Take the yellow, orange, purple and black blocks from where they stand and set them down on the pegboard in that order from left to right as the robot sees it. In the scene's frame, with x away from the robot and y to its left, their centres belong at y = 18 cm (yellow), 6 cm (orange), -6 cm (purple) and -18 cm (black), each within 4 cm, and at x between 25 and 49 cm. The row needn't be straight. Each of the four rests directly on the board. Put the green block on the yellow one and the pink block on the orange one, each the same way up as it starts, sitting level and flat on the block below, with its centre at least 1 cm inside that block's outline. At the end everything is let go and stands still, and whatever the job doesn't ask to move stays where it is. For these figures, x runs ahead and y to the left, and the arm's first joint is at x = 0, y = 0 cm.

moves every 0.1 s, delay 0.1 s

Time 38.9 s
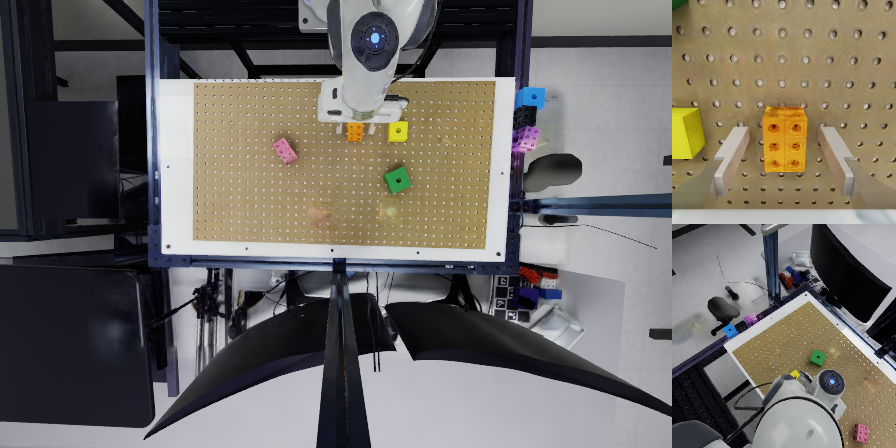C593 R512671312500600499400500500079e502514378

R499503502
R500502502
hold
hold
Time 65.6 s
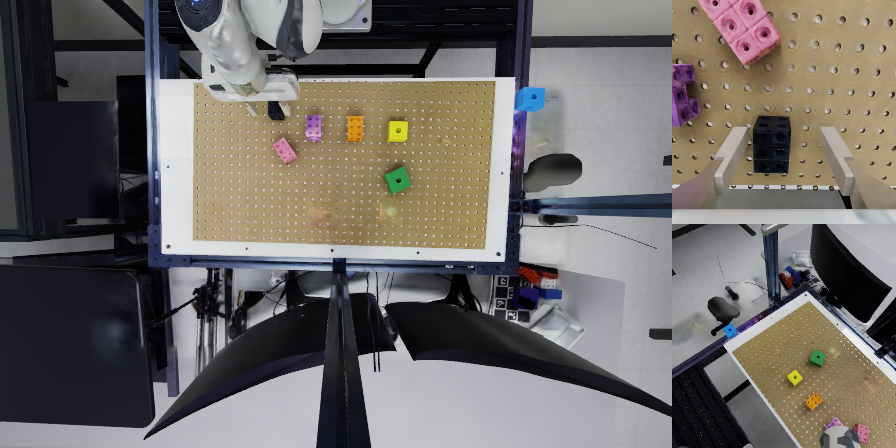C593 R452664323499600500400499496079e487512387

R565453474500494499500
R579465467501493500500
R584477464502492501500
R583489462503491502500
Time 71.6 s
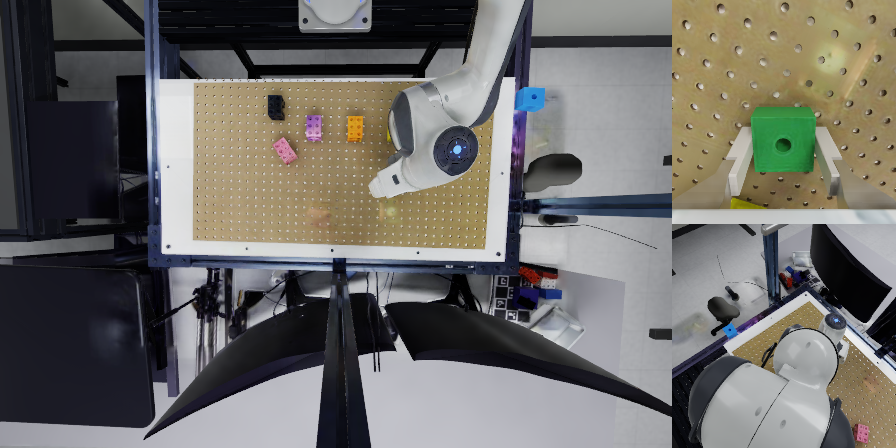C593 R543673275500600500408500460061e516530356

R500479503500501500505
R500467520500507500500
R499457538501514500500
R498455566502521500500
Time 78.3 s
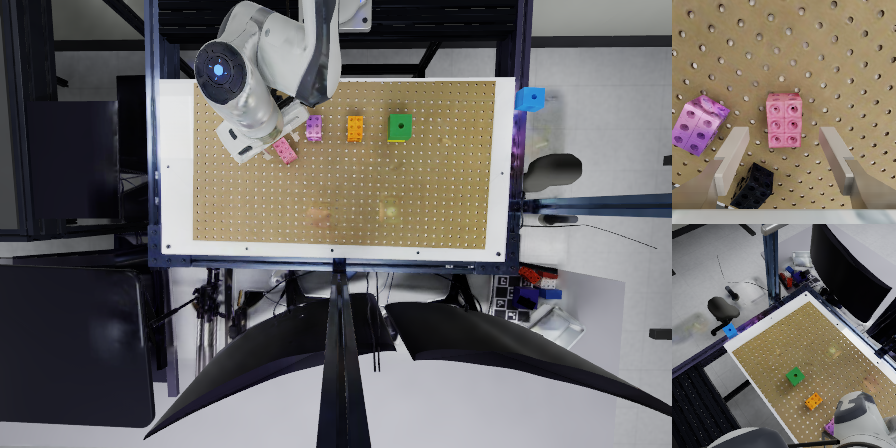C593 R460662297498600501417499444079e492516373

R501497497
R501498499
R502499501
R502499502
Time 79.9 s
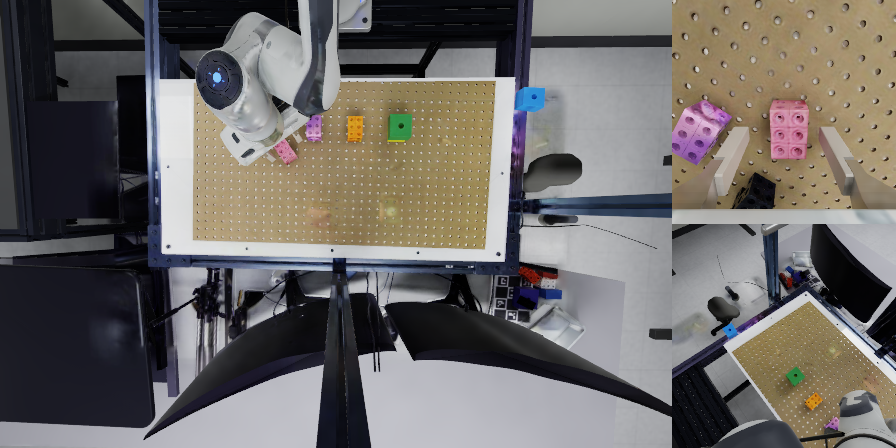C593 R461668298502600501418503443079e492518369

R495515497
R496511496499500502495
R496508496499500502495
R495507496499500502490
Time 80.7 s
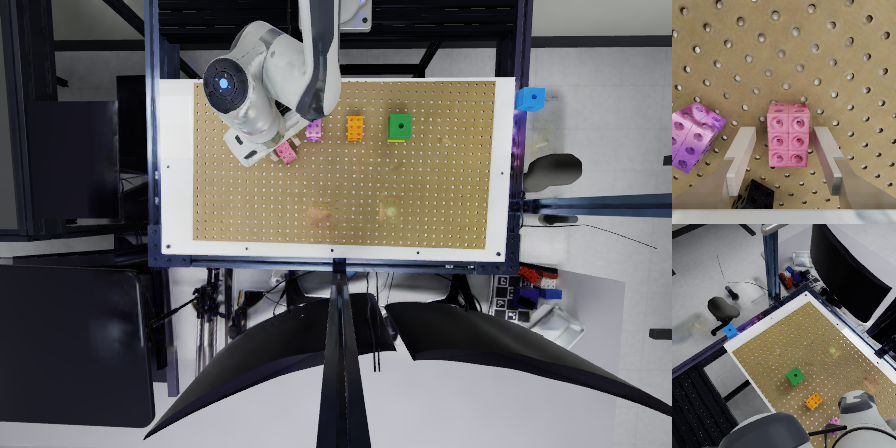C593 R460670297502600501418502443060e492520366

R498505498500500502490
R499503499500500501490
R500501499500500501490
R500499499500500500490
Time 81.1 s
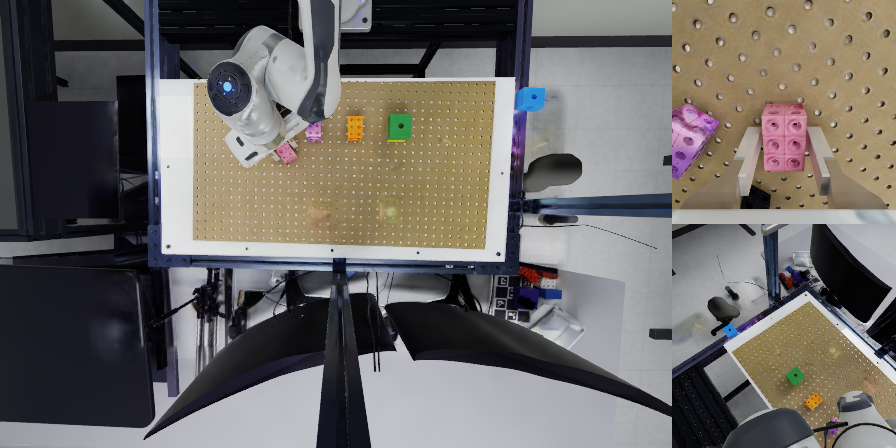C593 R460672297500600500418500443045e492521365

R501498500500500500490
R501498500500500500490
R501498501500500500490
R501498501500500500495
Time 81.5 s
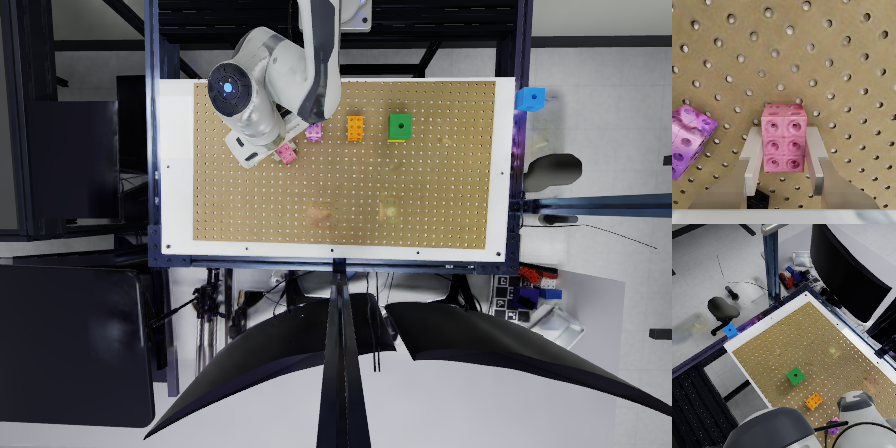C593 R460672297500600500418500443040e492521365

R501498501500500500495
R502485501500502500495
R502472501500504500505
R513451505500511500500
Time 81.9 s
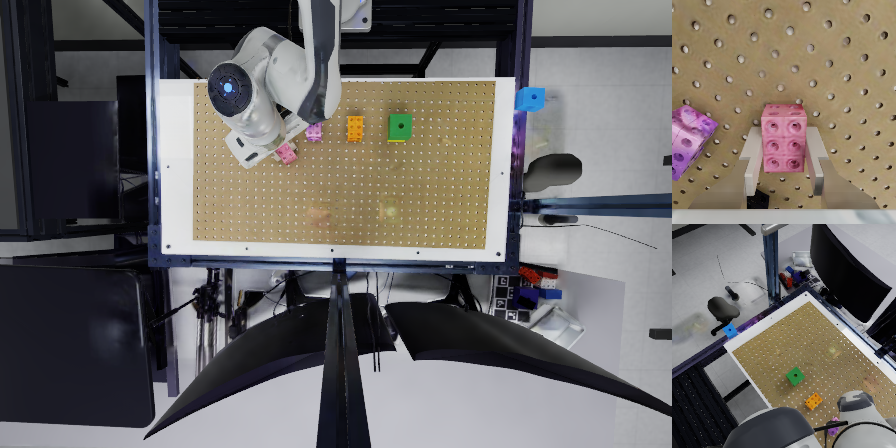C593 R460671296500600500418500443040e493520367

R524432510500517499500
R550431520500522499500
R571437530499524498500
R588460540499525498500
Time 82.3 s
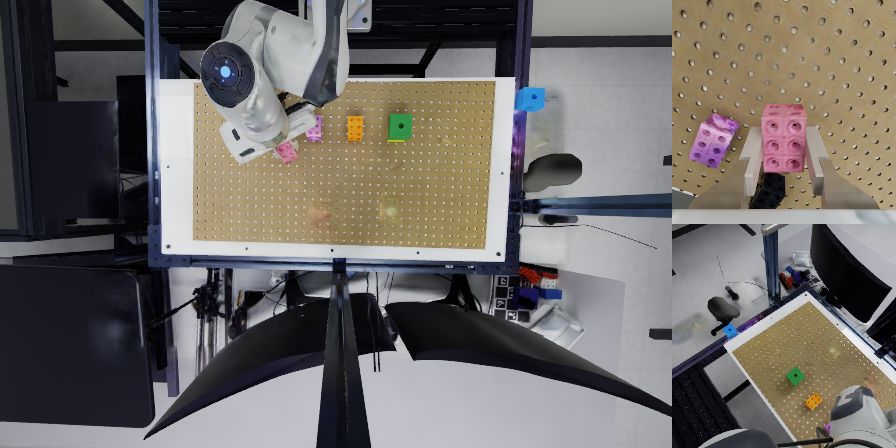C593 R469654296498600500409498459040e493514379

R596480545500526498500
R593499545500525498500
R585512541501524500500
R565517531500520501500
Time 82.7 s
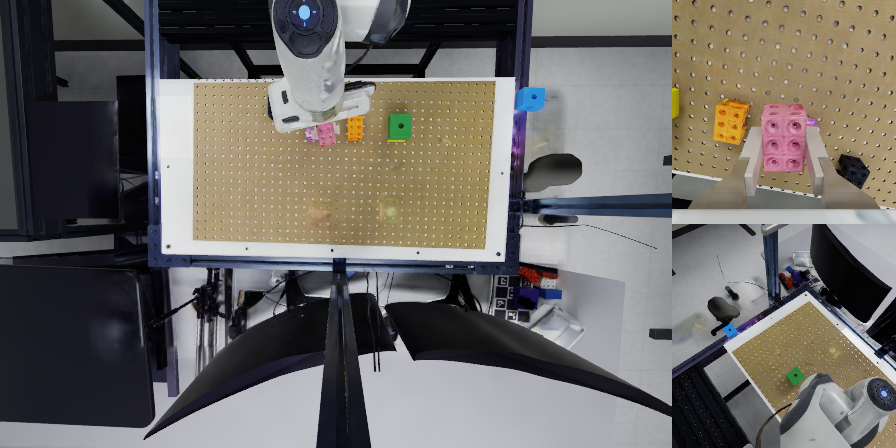C593 R498651306501600501401501484040e494510393

R548519523499517501500
R528518515499512501500
R515518509499510501500
R506517504500507500500
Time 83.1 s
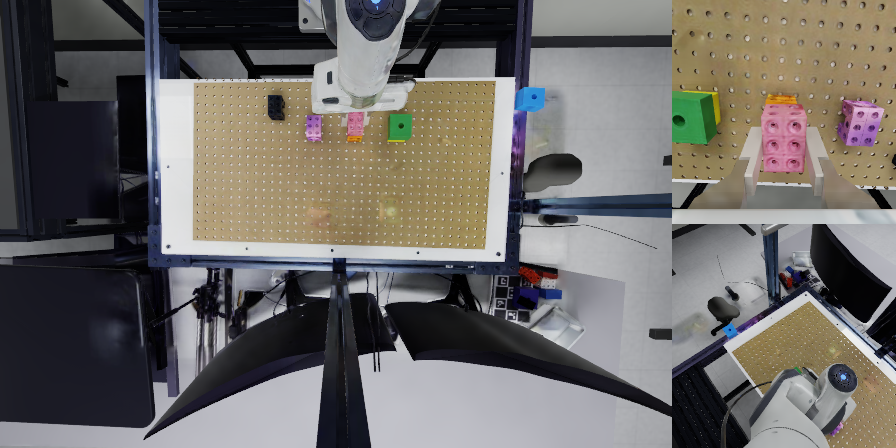C593 R511655312500600500400500497040e497510394

R502516502500505500500
R501514501500503500500
R502512501
R502508501
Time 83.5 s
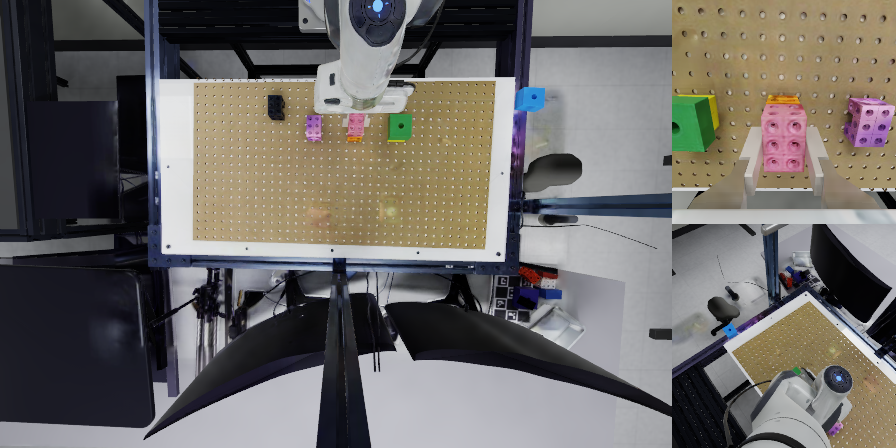C593 R511659312500600500400500499040e498510391

R503506501
R503504501
R503503501
R503503501
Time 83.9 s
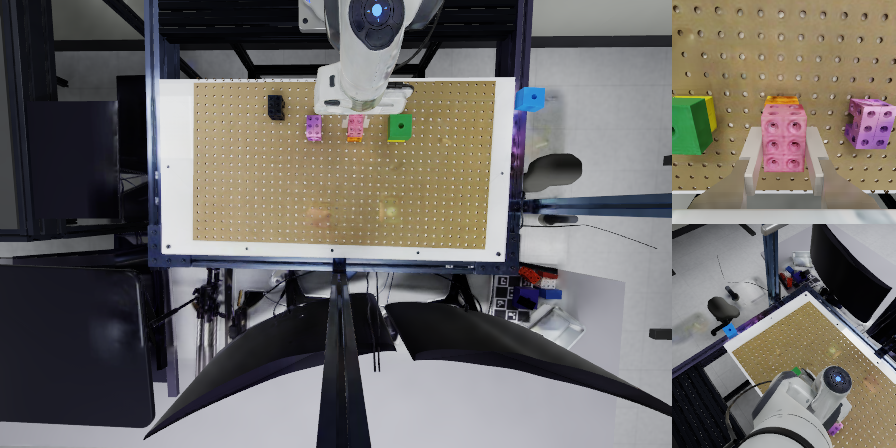C593 R511660312500600500400500499040e499511390

R503503501
R503503501
R502502501
R501501501
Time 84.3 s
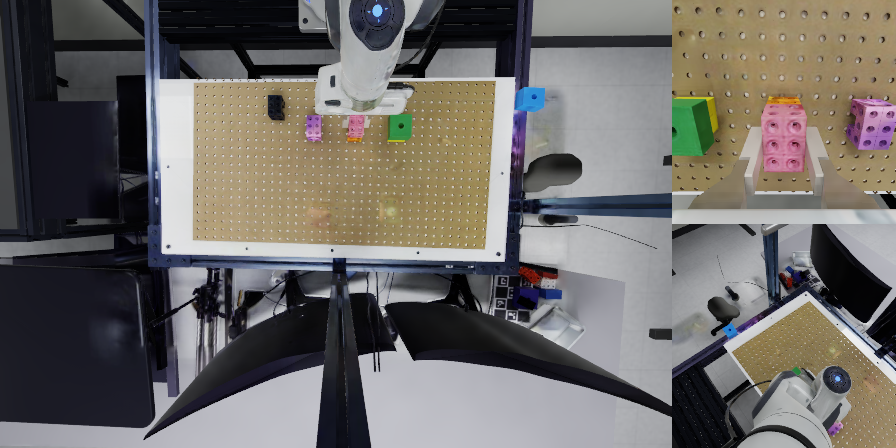C593 R512660312500600500400500500040e499511389

hold
hold
hold
R500502501
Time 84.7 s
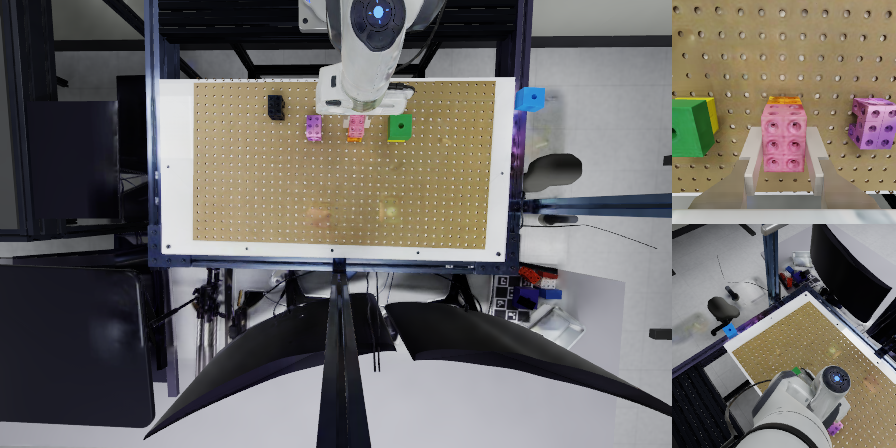C593 R512660312500600500400500501040e499511389

R500504501
R500505501
R500504501
R500503500500500500540
R500501500500500500540
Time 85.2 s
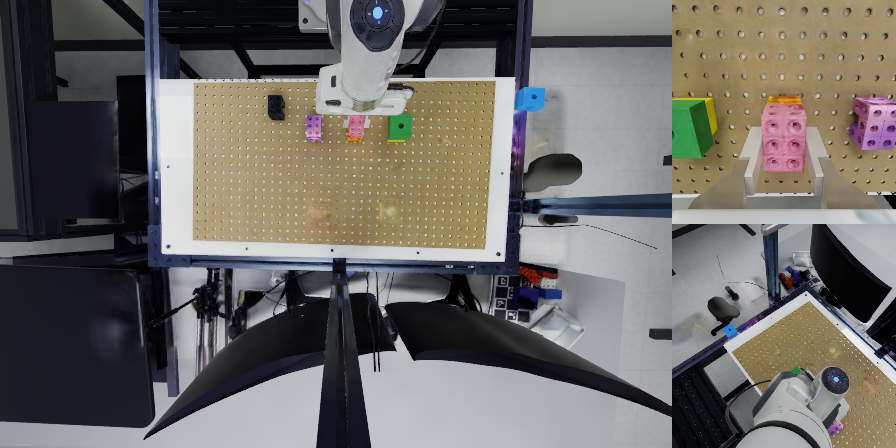C593 R512661313500600500400500501052e499511388

R500500500500500500527
R500500500500500500507
R500489500
R500479500
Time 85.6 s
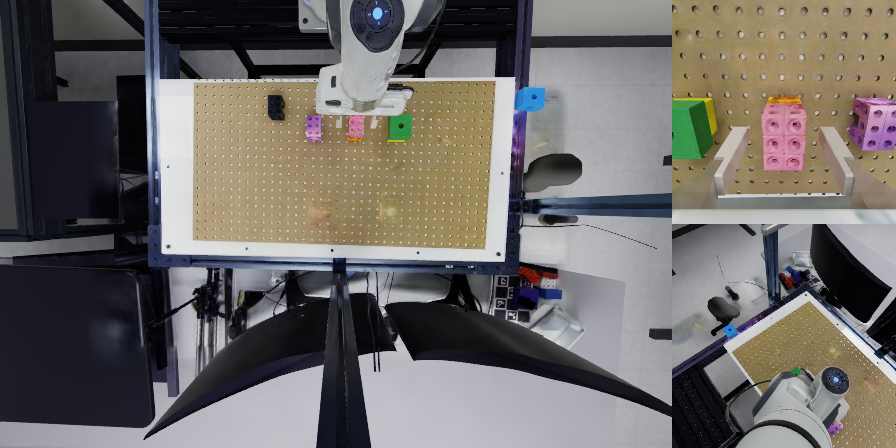C593 R512661313500600500400500501079e499511389

R500461503
R500445507
R499443511
R496447515
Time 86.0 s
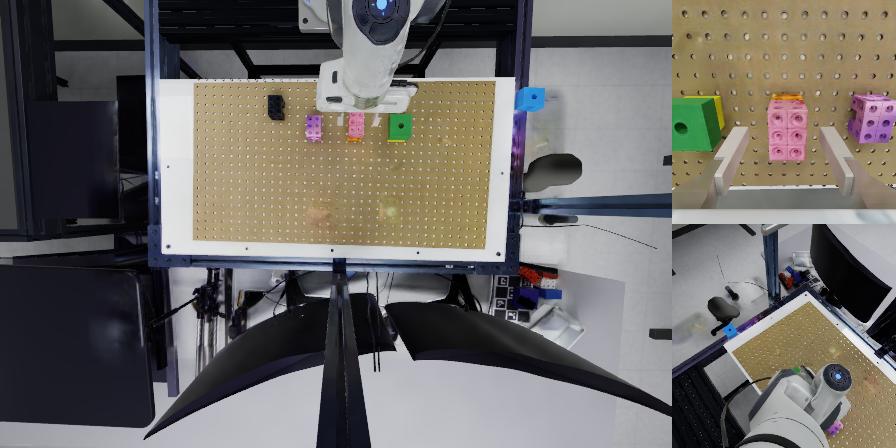C593 R513653313501600500400501502079e497510395

R494463514
R491478513
R490489511
R490494508501499503500
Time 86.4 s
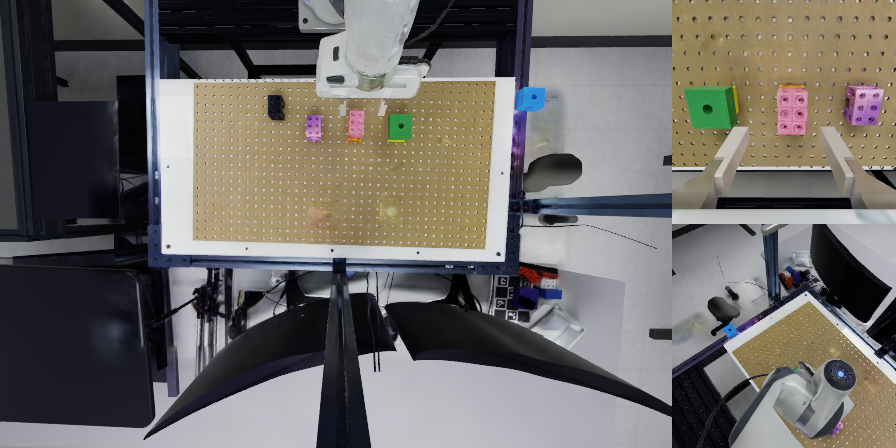C593 R514645315503600499400503502079e493509405

R490495506501499503500
R491494504501499503500
R492494503
R495494502
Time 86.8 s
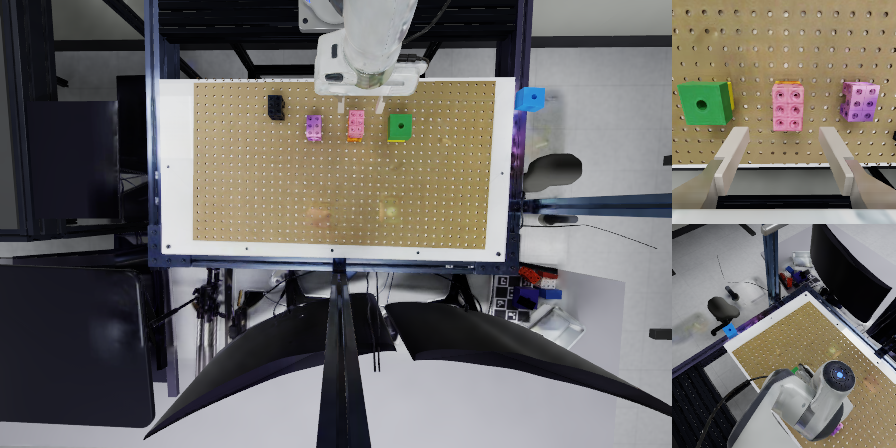C593 R512645316501600501400501501079e492509407

R498495501
R500497501
hold
hold
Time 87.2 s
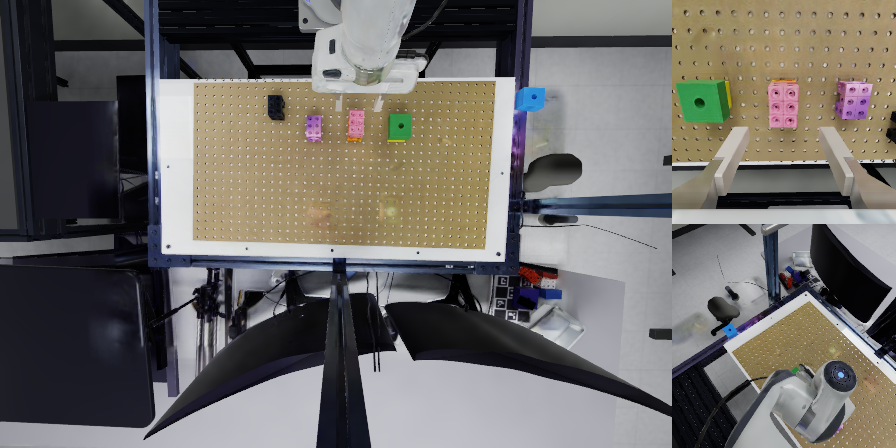C593 R512643316500600500400500501079e492509408

R500502501
hold
hold
hold
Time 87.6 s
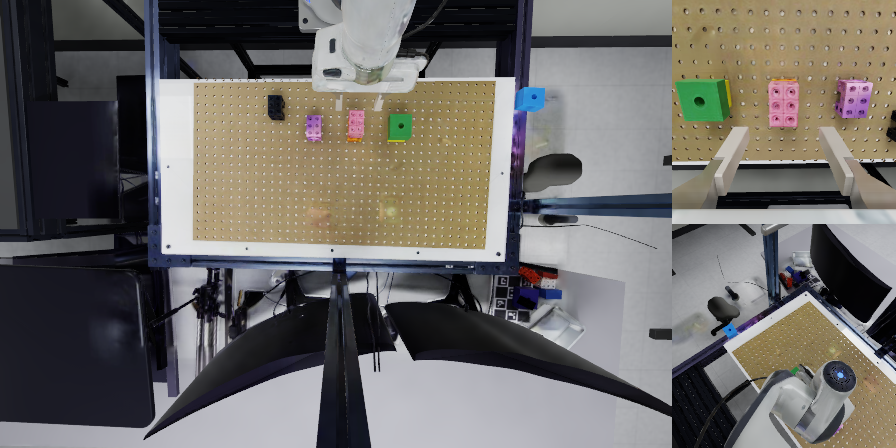C593 R512644317500600500400500501079e492509409

hold
hold
hold
hold
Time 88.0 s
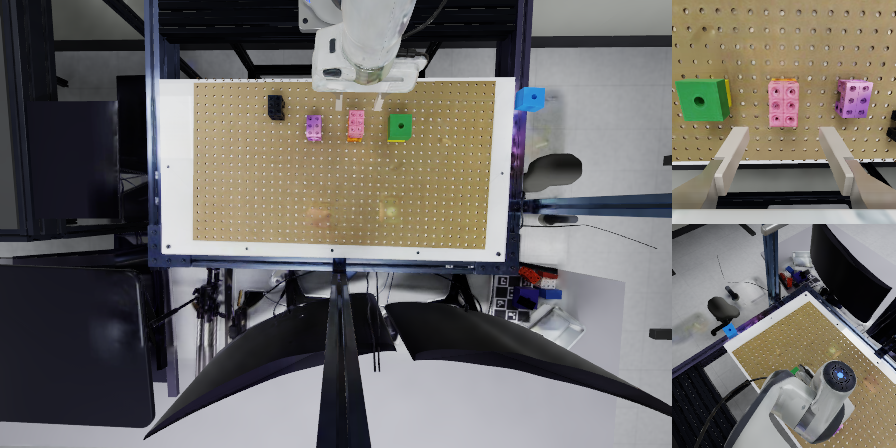C593 R512644317500600500400500501079e492509409

hold
hold
hold
hold
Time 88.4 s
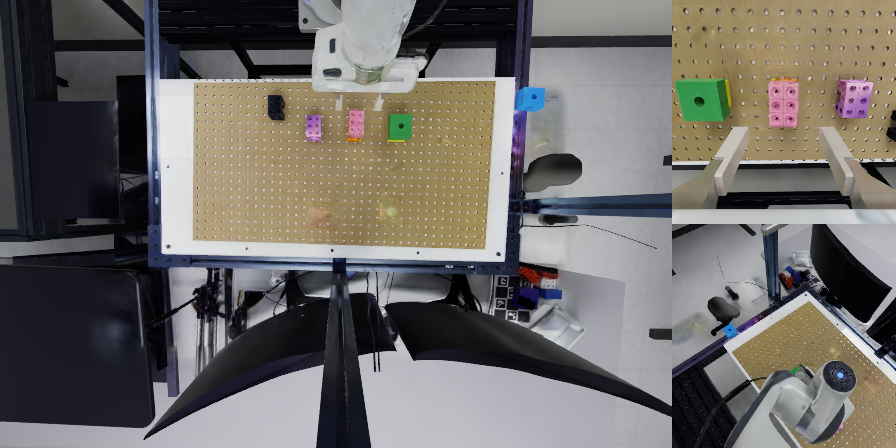C593 R512644317500600500400500501079e492509409

hold
hold
hold
hold
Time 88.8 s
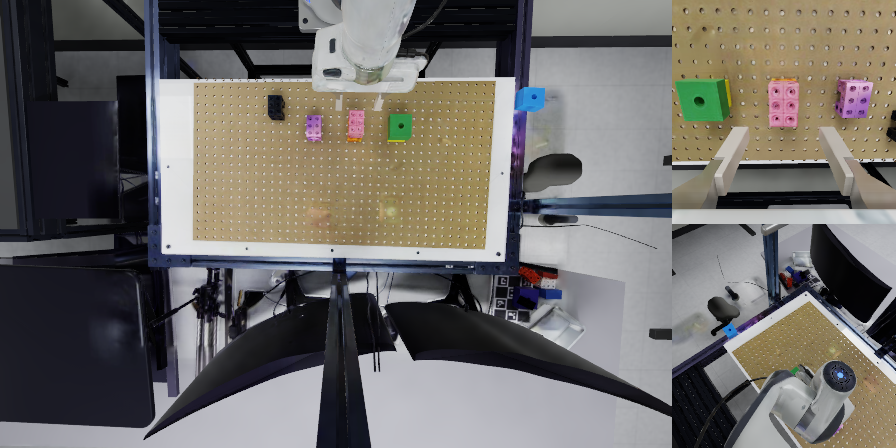C593 R512644317500600500400500501079e492509409

done
